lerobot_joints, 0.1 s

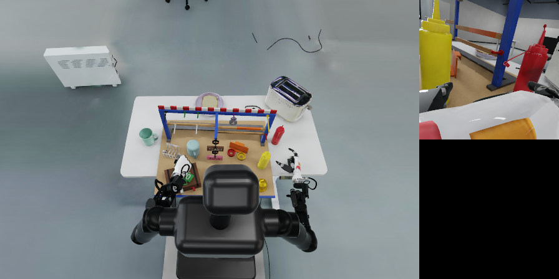R joints -6 -21 87 75 -73 -8 15, 440 -378 102, 69 73 4, 71 -68 18, 95, tips -47 91 189, -47 207 191, -51 123 149, -71 125 142, -93 128 136. L joints 3 10 -70 -133 -137 -48 -40, 324 205 105, 9 24 -97, 92 -40 -1, 73, tips -1 118 174, 0 211 181, 17 140 131, 32 150 122, 53 158 115. Camera -172 33 1299, 51 1 -86, 3 -100 0
{"right_j1.pos": -6.3, "right_j2.pos": -21.1, "right_j3.pos": 86.6, "right_j4.pos": 74.5, "right_j5.pos": -73.1, "right_j6.pos": -7.7, "right_j7.pos": 15.2, "right_grip.pos": 100, "right_thumb_x.pos": -47.1, "right_thumb_y.pos": 91.2, "right_thumb_z.pos": 188.7, "right_index_x.pos": -47.2, "right_index_y.pos": 207.2, "right_index_z.pos": 191.5, "right_middle_x.pos": -51.1, "right_middle_y.pos": 123.1, "right_middle_z.pos": 148.6, "right_ring_x.pos": -71.4, "right_ring_y.pos": 124.5, "right_ring_z.pos": 141.9, "right_little_x.pos": -92.7, "right_little_y.pos": 128.1, "right_little_z.pos": 135.8, "left_j1.pos": 2.9, "left_j2.pos": 9.8, "left_j3.pos": -69.8, "left_j4.pos": -132.6, "left_j5.pos": -137.1, "left_j6.pos": -47.6, "left_j7.pos": -39.6, "left_grip.pos": 78, "left_thumb_x.pos": -1.0, "left_thumb_y.pos": 117.9, "left_thumb_z.pos": 174.3, "left_index_x.pos": 0.0, "left_index_y.pos": 210.7, "left_index_z.pos": 181.5, "left_middle_x.pos": 16.6, "left_middle_y.pos": 140.1, "left_middle_z.pos": 131.2, "left_ring_x.pos": 31.9, "left_ring_y.pos": 149.5, "left_ring_z.pos": 121.6, "left_little_x.pos": 52.5, "left_little_y.pos": 158.4, "left_little_z.pos": 115.1}

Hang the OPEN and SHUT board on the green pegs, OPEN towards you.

{"right_j1.pos": -6.3, "right_j2.pos": -21.1, "right_j3.pos": 86.6, "right_j4.pos": 74.5, "right_j5.pos": -73.1, "right_j6.pos": -7.7, "right_j7.pos": 15.2, "right_grip.pos": 100, "right_thumb_x.pos": -47.1, "right_thumb_y.pos": 91.2, "right_thumb_z.pos": 188.7, "right_index_x.pos": -47.2, "right_index_y.pos": 207.2, "right_index_z.pos": 191.5, "right_middle_x.pos": -51.1, "right_middle_y.pos": 123.1, "right_middle_z.pos": 148.6, "right_ring_x.pos": -71.4, "right_ring_y.pos": 124.5, "right_ring_z.pos": 141.9, "right_little_x.pos": -92.7, "right_little_y.pos": 128.1, "right_little_z.pos": 135.8, "left_j1.pos": 4.0, "left_j2.pos": 9.1, "left_j3.pos": -69.0, "left_j4.pos": -131.9, "left_j5.pos": -136.7, "left_j6.pos": -46.6, "left_j7.pos": -38.2, "left_grip.pos": 76, "left_thumb_x.pos": -1.0, "left_thumb_y.pos": 117.8, "left_thumb_z.pos": 174.3, "left_index_x.pos": 0.0, "left_index_y.pos": 210.8, "left_index_z.pos": 181.5, "left_middle_x.pos": 16.6, "left_middle_y.pos": 140.1, "left_middle_z.pos": 131.2, "left_ring_x.pos": 31.9, "left_ring_y.pos": 149.5, "left_ring_z.pos": 121.6, "left_little_x.pos": 52.5, "left_little_y.pos": 158.4, "left_little_z.pos": 115.1}
